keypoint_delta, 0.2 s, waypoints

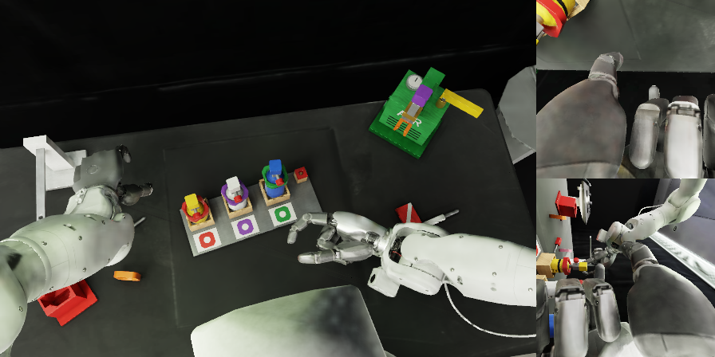R 55 855 165, -91 -1 -42, 35 -58 -74, 38, tips -54 -71 200, -51 -117 200, -27 -76 100, -7 -79 93, 14 -82 84. L -266 922 328, 15 96 25, -61 -11 78, 58, tips -53 62 198, -51 131 199, -26 77 98, -6 78 94, 16 80 88. Camera 1028, 0 94 33, 100 0 0

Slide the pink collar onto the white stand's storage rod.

R500500500499502504502497497t500500500i500501500l500500500 L448533469458512464509498509t500501500m500500500l500500500
